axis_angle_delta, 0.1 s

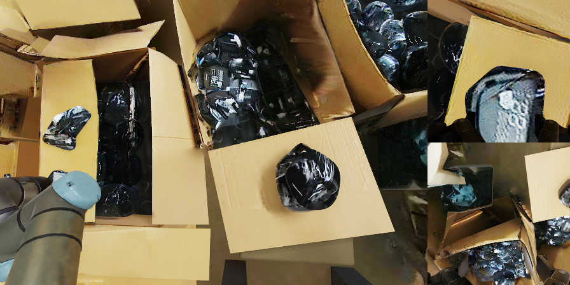R 378 -285 610, 48 1 -88, 2 100 2, 87. L 388 735 246, -1 22 -97, -28 93 22, 68. Camera 454 196 847, 12 12 -99, 1 -99 -12

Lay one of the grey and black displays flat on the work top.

left position: -0.1 -0.9 5.0; rotation: 0.63 -0.67 -0.39 0.2; gripper: 4.4
